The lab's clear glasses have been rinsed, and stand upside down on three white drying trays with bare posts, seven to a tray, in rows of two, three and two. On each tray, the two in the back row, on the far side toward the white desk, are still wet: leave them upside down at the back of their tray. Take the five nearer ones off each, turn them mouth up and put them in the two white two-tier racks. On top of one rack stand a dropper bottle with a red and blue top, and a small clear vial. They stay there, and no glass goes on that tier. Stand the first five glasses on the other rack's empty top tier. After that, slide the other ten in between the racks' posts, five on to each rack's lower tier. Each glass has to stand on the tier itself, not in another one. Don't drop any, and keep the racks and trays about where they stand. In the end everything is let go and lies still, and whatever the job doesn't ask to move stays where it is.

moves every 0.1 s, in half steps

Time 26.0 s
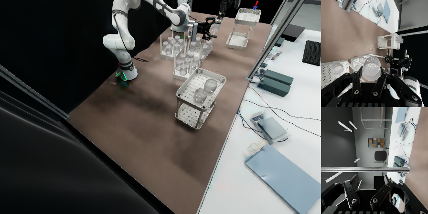C555 R602614492589500455500600499088e446571550 L613621537457561433467420449060e601562690

R503502506 L543472370436500542490
R501504503 L543472370436500542490
L544470368437500540490
R500504504 L528474380451498532490
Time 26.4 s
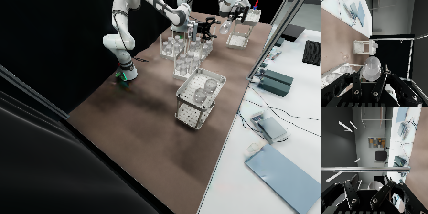C555 R602614492589499455500600499088e446571550 L622618512446513417493401488060e621589678

R500504504 L510476395466498522490
L489472427483500509490
L490478453493500505490
L496496486
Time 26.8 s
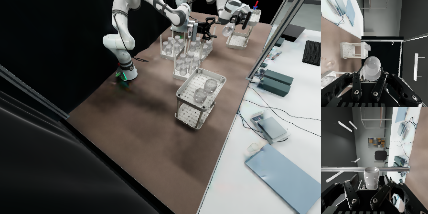C555 R602615492589500455500600499088e446571550 L620615498446501416500400499060e618603665

L503498499
L503496502
L500494500
L500494500
L500494500
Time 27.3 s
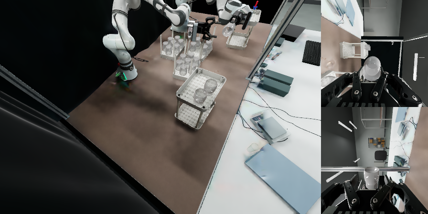C555 R602615492589500455500600499088e446571551 L621615498446500416500400499060e618604665

hold
hold
hold
R516498493
R529498487
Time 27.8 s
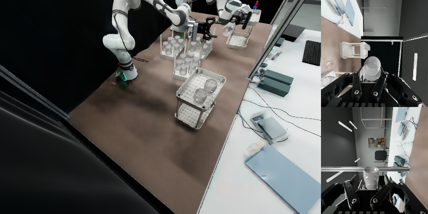C555 R603614492589499455500600499088e447572550 L621615498446500416501400500060e618604665

R557496473
R573498466
R565498471
R548500482
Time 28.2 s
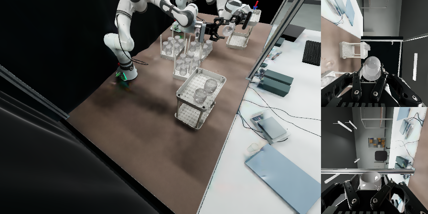C555 R615614485589500455500600499088e458575545 L621615498446500416501400500060e618604665

R522498499502500501460
R508498502502500501460
R501498498500500500460
R501498498500500500460
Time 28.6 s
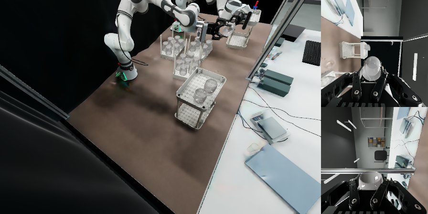C555 R617614486589500455500600500068e460576544 L621615498446500416501400500060e618604665

R501498498500500500460
R501498498500500500460
R501498498500500500460 L502500501500500500519
L502500504500500500519
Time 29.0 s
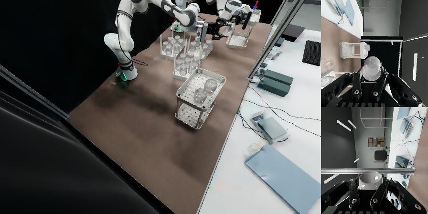C555 R617614485589500455500600500068e459575544 L621615498446500416501400500063e618603665

R487500499 L508502514501500498519
R470498499 L515504525501500498513
R447496483492502507490 L512510555508498493500
R437496465485506514490 L507514580517496491500
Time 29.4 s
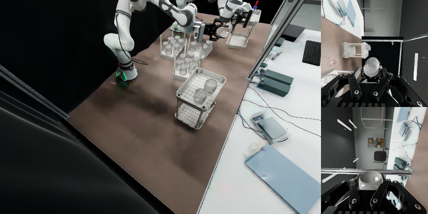C555 R610615483589502454495600496068e456573545 L624615505446503416499400497079e620598671

R439498425474512529490 L474524600530492488500
R448498403463514539490 L446530605537490484500
R450496379459518546490 L423540608548488477500
R450496376457520549490 L422540614555486474500
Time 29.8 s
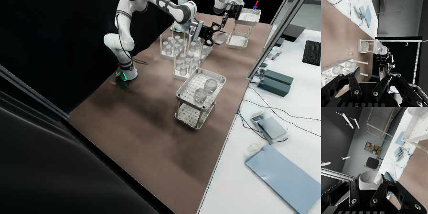C555 R598615461580514442465589472068e457575545 L612620526454533418488406469079e614573689

R456496377456522551490 L429538621560484472500
R462494374456522551490 L431540622563484472500
R464500368456522551490 L431542622567486469500
R464504368456520551490 L432538620567486469500
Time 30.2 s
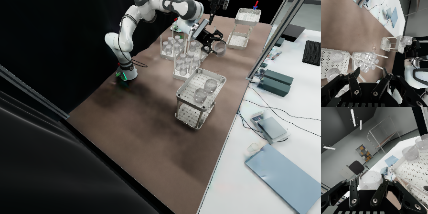C555 R589616433563520425430556456068e471590543 L596628551472574439475433430079e579549698

R461504373456518551490 L437540616565486471500
R460506375456518551490 L441546614565488471500
R463506388460518544490 L451562601562490473500
R468510400464516537490 L456576588555490477500
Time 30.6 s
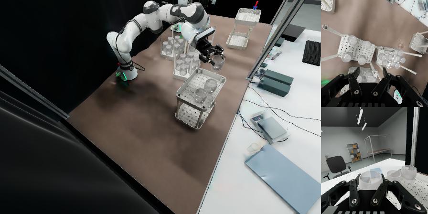C555 R580619407546515412411513455068e483604534 L582639574492597478472477407079e560546700

R481524438475510527490 L468598562544492484500
R489534463485506517490 L481608544537494489500
R498546492494502506490 L494610518519498495500
R499552502 L503608506508498498500
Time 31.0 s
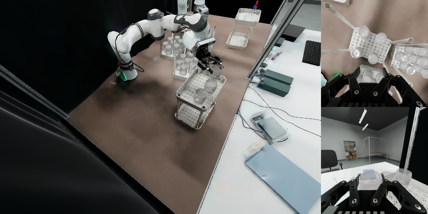C555 R578628399541512410409499459068e488615530 L577661582498600500474500403079e578549694

R501544505 L504572500
R501528503 L500546500
R501504503 L505516496
R501494503 L505508499
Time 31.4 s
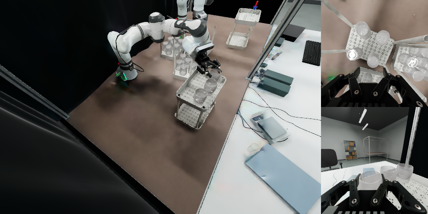C555 R578634399541511410409499459068e488620531 L577669582499600501475500403079e583552691

R501492503 L504502498
R501494503
R501494503 L503502499
R501494503
R501496503
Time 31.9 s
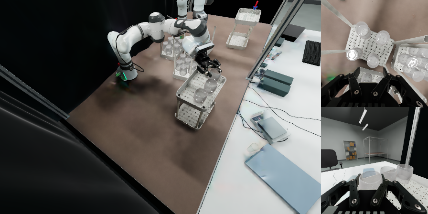C555 R578633399541511410409500458068e488620531 L577669582500600500475500403079e583552691

hold
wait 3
R500502500 L500514500
R500506500 L500528500
R500506500500500500514 L498562499
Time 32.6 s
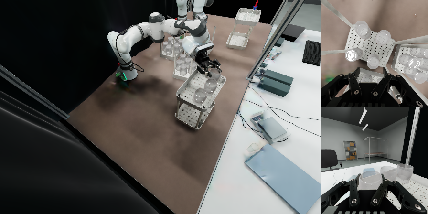C555 R578634400541511410409500458068e488620531 L578673583500600500475500403079e585553689

R500504500500500500513 L499584497
R497486505500500500513 L499580497
R494474510500500500508 L500560496
R492452530504500498500 L505534496
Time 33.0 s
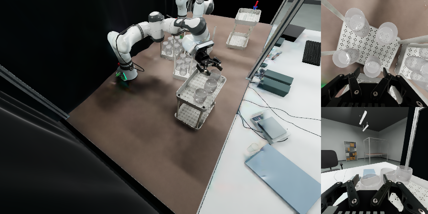C555 R577630401542510410409500458081e487618533 L578687583500600500475500403079e591558683

R489438542506498494500 L499530497
R500446567515494483500 L499518497500500500460
R510466582523490472500 L501506498500500500460
R525480607533484459500 L501498498500500500460
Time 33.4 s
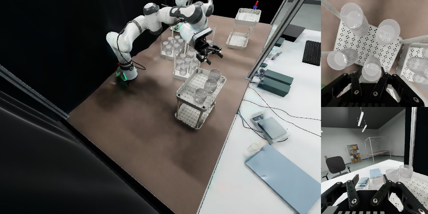C555 R579619416549514414413521455081e480605541 L578690582500600500475500403063e592560681

R530480619538482450500 L500498500500500500460
R530482627541480450500 L499486502500500500460
R530486627543482451500 L500472500500500500460
R535496627544482452507 L500432500500500500460
